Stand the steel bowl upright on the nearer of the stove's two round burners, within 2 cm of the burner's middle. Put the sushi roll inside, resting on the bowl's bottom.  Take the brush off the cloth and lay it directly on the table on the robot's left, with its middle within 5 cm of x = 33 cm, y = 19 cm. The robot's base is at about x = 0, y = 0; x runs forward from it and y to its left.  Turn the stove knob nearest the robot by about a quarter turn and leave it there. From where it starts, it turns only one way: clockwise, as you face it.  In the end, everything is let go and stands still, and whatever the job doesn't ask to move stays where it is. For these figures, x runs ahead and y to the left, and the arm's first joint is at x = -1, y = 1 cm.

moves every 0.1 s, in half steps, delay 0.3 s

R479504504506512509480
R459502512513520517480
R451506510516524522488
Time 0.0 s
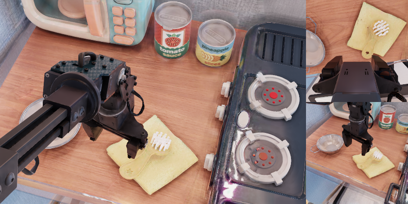C557 R487633317498600503411497545052

R454504515518524520500
R457504512516524522500
R463502511514520519500
R478500508510512510500
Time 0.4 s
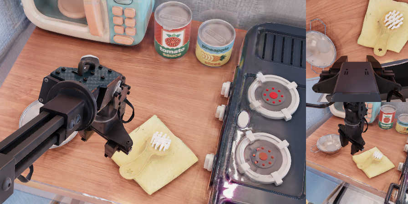C557 R480635318486598511420482558033

R482502507507506506500
R482506509505504503500
R482506509505502503500
R482506507504502503500
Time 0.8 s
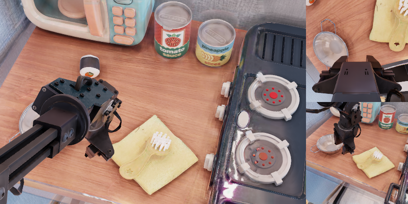C557 R474636320477595521432469567032

R482506507504502503500
R482506507
R484506507504502503500
R489502506
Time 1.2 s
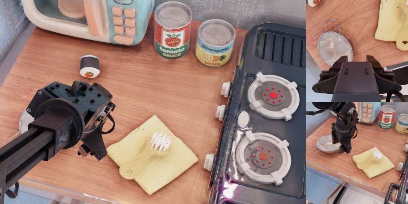C557 R472637321476594525435465568032

R493502503
R495500503
R495498503
R497498504
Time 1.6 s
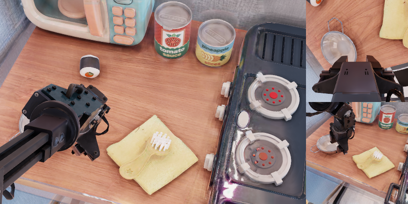C557 R470638322475593528438463569032

R497498504
hold
hold
hold
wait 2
